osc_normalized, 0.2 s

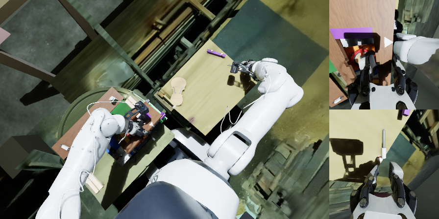R 113 -796 83, 30 -25 -92, 52 -77 38, 28. L 293 -74 294, -48 -27 -84, -87 -1 50, 45. Camera 231 -151 1132, 7 -8 -99, -73 -68 0

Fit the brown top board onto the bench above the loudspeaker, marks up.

[0.000, 0.000, 0.000, 0.000, 0.000, 0.000, 0.53, -0.001, -0.001, -0.036, -0.001, 0.003, 0.001, 1.00]
